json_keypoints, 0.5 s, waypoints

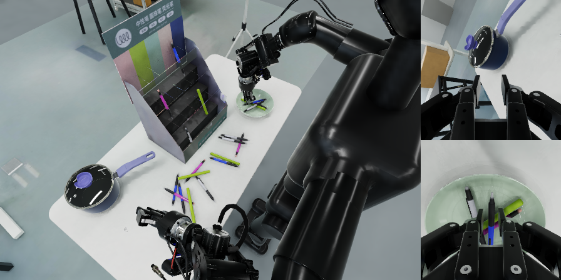R 396 -285 52, -7 -17 -98, 82 -58 4, 23. L 365 414 204, 87 8 -49, -39 -50 -77, 31. Camera 103 451 860, 32 -45 -84, -82 -58 0
{"right": {"points": [404.0, -264.2, 169.7, 378.3, -272.3, 50.8, 413.6, -297.1, 52.7]}, "left": {"points": [260.4, 404.1, 263.1, 354.5, 400.9, 184.3, 374.6, 426.5, 224.0]}}

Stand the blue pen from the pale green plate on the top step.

{"right": {"points": [406.4, -263.1, 141.3, 381.4, -274.9, 22.5, 416.1, -300.1, 25.5]}, "left": {"points": [260.3, 404.4, 263.0, 354.6, 401.2, 184.6, 374.4, 426.3, 223.6]}}
